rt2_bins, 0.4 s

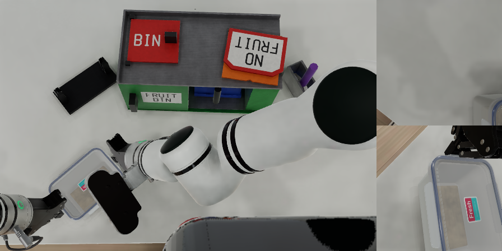R 288 176 62, 25 44 -86, 73 50 46, 0. L 187 280 60, 13 -15 -98, 65 -73 19, 0. Camera 101 44 791, 32 -1 -95, -2 -100 0

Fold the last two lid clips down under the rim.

0 137 118 137 127 128 128 83 120 137 133 127 128 128 255
